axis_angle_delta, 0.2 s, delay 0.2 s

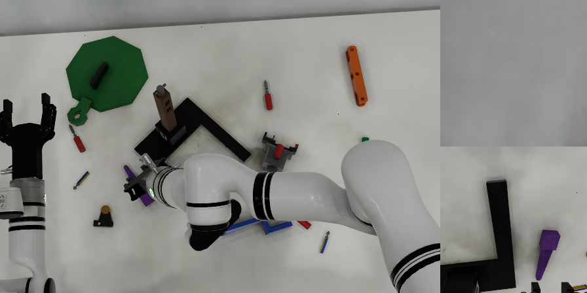R 362 121 73, 33 38 -86, -62 78 10, 27. L 489 300 148, 100 2 -1, 2 -99 14, 62. Camera 111 -3 1038, 29 -3 -96, -9 -100 0

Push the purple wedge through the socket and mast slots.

right position: 0.0 0.4 -0.2; rotation: -0.35 0.23 0.91 0.5; gripper: 2.7
